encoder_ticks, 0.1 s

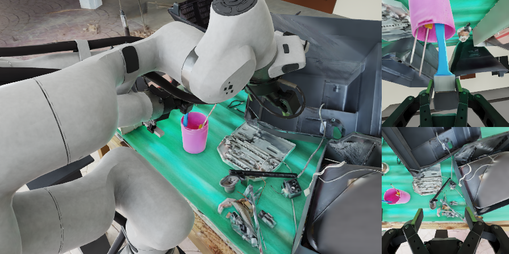R joints -3 -64 -7 -159 -4 127 -5, 353 -365 424, 52 -2 -85, -1 -100 2, 85. L joints 24 -59 -82 -155 41 171 74, 387 -34 259, 93 9 -36, -6 99 9, 46. Camera -179 -629 865, 52 53 -67, 72 -70 0
2011,1322,1967,234,2006,3493,1993,85,2317,1374,1110,282,2510,3996,2885,46

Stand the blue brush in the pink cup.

2011,1322,1967,234,2006,3493,1993,85,2365,1319,1033,294,2495,4026,2816,7
